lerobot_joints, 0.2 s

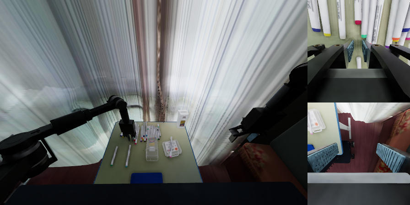R joints 17 6 -112 99 105 28, 372 -430 273, 0 1 -100, 1 -100 -1, 84. L joints 14 77 -52 99 -80 144, 537 185 24, -1 0 -100, -7 -100 0, 20. Torso joints 243. Base. Camera 108 1 739, 78 0 -63, -1 -100 -1
{"right_j1.pos": 17.1, "right_j2.pos": 5.7, "right_j3.pos": -111.5, "right_j4.pos": 98.8, "right_j5.pos": 104.9, "right_j6.pos": 28.0, "right_grip.pos": 100, "left_j1.pos": 13.7, "left_j2.pos": 77.4, "left_j3.pos": -51.6, "left_j4.pos": 98.6, "left_j5.pos": -80.0, "left_j6.pos": 144.0, "left_grip.pos": 24, "t1.pos": 242.9, "forward.pos": 0.0, "left.pos": 0.0, "turn_left.pos": 0.0}

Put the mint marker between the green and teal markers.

{"right_j1.pos": 17.1, "right_j2.pos": 5.7, "right_j3.pos": -111.5, "right_j4.pos": 98.8, "right_j5.pos": 104.9, "right_j6.pos": 28.0, "right_grip.pos": 100, "left_j1.pos": 14.4, "left_j2.pos": 78.4, "left_j3.pos": -50.3, "left_j4.pos": 98.9, "left_j5.pos": -79.4, "left_j6.pos": 144.2, "left_grip.pos": 25, "t1.pos": 242.9, "forward.pos": 0.0, "left.pos": 0.0, "turn_left.pos": 0.0}
